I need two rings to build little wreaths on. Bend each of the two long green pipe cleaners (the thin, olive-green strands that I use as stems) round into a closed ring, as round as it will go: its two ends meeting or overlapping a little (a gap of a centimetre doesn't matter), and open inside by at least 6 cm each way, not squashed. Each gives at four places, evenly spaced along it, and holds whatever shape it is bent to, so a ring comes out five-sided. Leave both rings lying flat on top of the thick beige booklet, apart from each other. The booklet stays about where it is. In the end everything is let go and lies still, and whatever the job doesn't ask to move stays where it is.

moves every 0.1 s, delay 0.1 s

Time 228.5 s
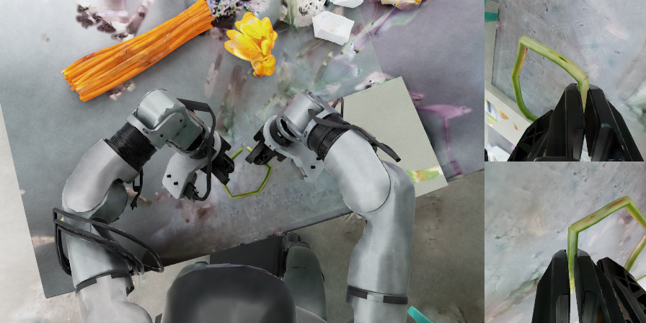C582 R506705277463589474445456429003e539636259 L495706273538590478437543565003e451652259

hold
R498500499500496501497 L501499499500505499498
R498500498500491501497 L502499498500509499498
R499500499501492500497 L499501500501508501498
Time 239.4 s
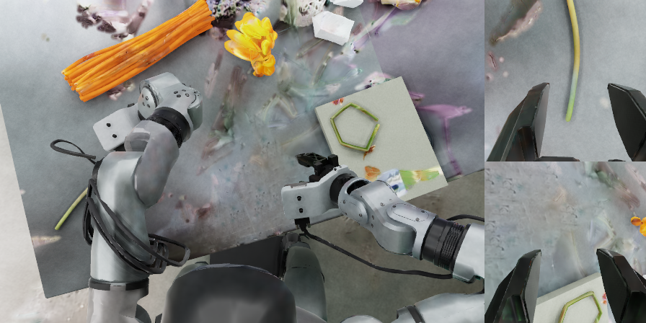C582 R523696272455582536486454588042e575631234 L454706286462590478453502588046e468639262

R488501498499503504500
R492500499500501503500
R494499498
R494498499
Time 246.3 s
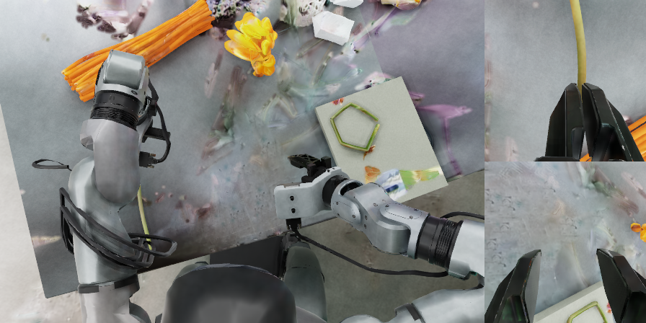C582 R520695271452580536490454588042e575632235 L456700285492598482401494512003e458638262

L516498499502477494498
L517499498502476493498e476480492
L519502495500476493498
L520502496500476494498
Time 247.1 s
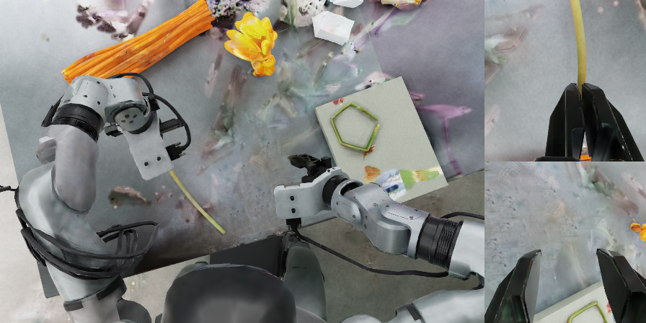C582 R520695271452580536490454588042e575632235 L464701283511598484411503454003e448630258

L525500497498479493498
R500501500 L523500496497478493498
L523500496497477493498e487503494
L522501495497477493498e486505493
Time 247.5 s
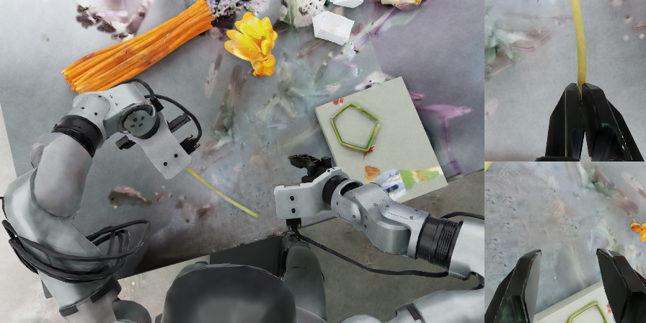C582 R520695271452580536490454588042e575632235 L469703282519597485424505435003e444630257

L524499496497478492498
R500502500 L526497496496480493498
R500502499 L525498494495479492498
R500503499 L523498493495479492498
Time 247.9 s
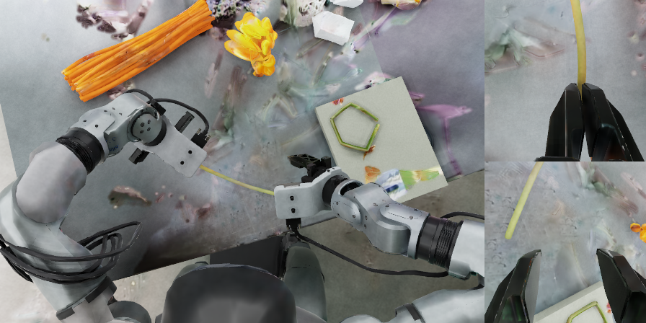C582 R520695272452580537490454588042e575632235 L474704279528595486444504417003e441631255

R500502499 L518497495497486494498
R500502499 L517496497497489495498e496503498
R501502499 L516495498497490495498e496504498
R500503499 L517495497497490494498
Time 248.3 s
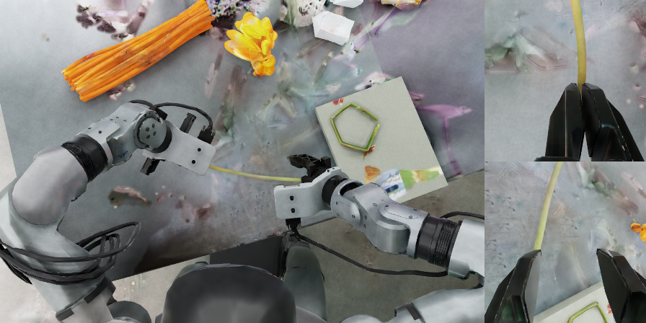C582 R520696271452580536491454588042e575632235 L477704278533593487460502409003e441631255

R500502499 L516494496498491494498
L516495496497491494498
R501501500 L516496496497491495498
L514496497497493495498
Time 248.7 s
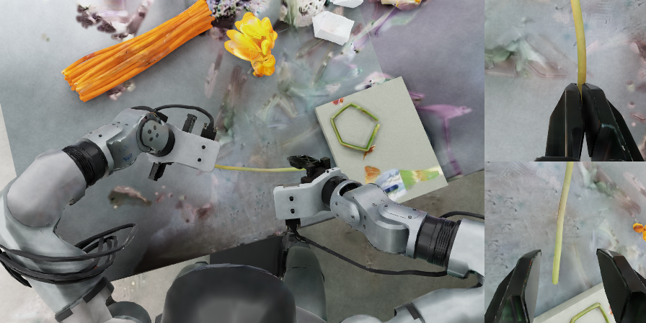C582 R520696271452580536491454589042e575633235 L480704277538592488471499404003e440632254

L512496497499497496498
L509495499500499497498
L508495499
L508495500
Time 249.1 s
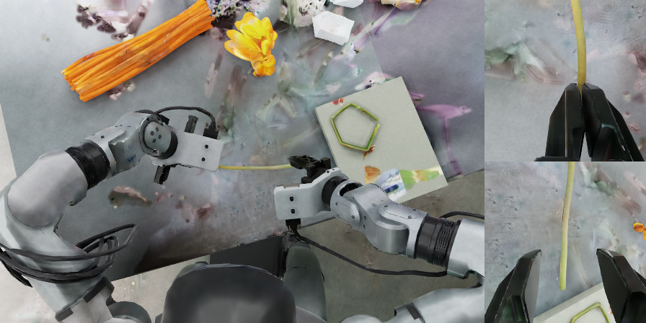C582 R520696271452580536490454588042e575633235 L481705276539591488474498403003e440632254

L508494501501501497498
L506495501
L504497500
L503498500
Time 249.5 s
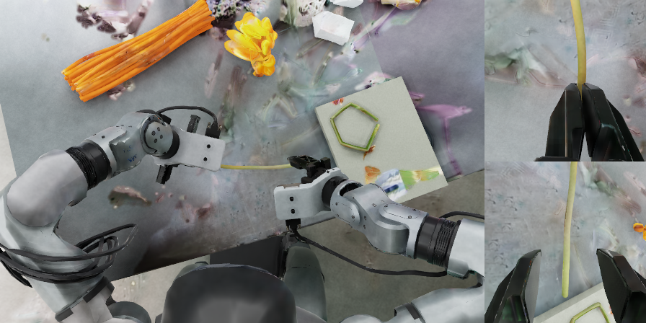C582 R520696271452580536490454588042e575633235 L483703276540591488473499404003e440632254

hold
hold
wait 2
R493509504500501499491
R487517508500501499491
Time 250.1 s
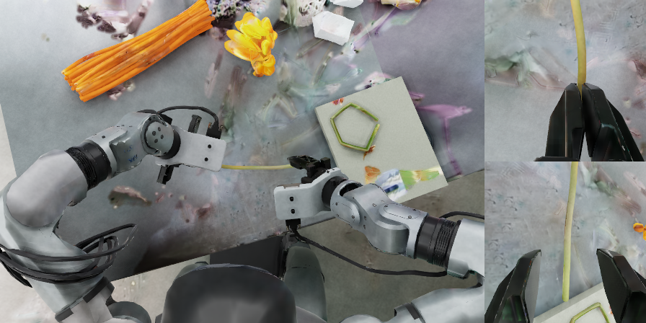C582 R520697271452580537490454588040e573634237 L483703276541590488473499404003e440632254

R485524512499502498488
R488523513500503499493
R492516510
R498508506500502499471
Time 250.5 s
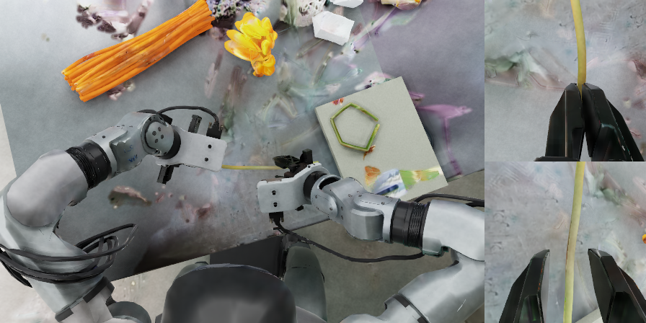C582 R514705275453580536491455589028e570639243 L483703276541590488473499404003e440632254

R500501503500501499471 L500500500499500499498
R499500500500495500484 L500500499499504499498
R499500499499489501500 L501500499500509499498
R497499498500482502500 L501500500500515499498
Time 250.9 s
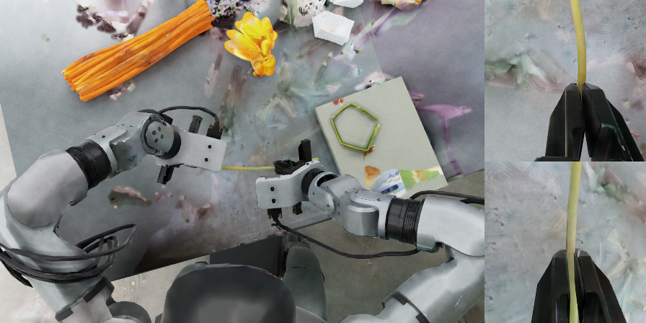C582 R515706275452581534488455589003e569640243 L484703275542590486470499405003e440632255

R496498498500478502500 L501500499500519499498
R495497498500476502497 L501500499500520498498
R495497498500475502497 L501500499500520498498
R495498497500476502497 L502500498500520499498
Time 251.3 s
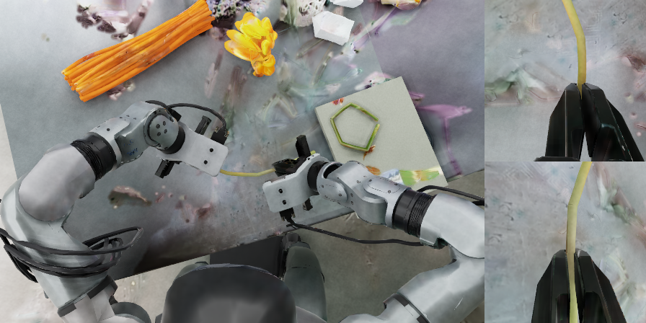C582 R514706274443580520467455583003e569640243 L485703274539589475449499414003e443635256

R495498496500476501497 L502500498500520499498
R495498496500476501497 L502500498500521499498
R495497497499476501497e490511508 L502500498500521499498
R495497497499476502497e488513509 L502499499500520499498e508514505
